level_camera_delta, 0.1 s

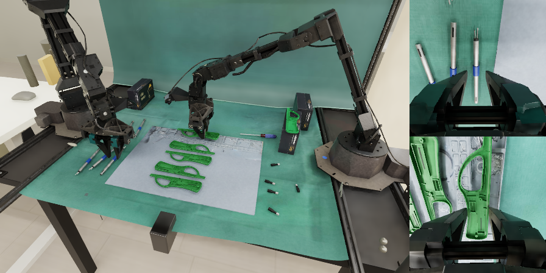R -11 460 697, 0 100 1, 26 -1 97, 31. L -291 467 589, 0 100 0, 97 0 -24, 26. Camera 493, -1 57 82, 100 1 0

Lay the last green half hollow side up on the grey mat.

R501514499500499499490 L500514500500501500500
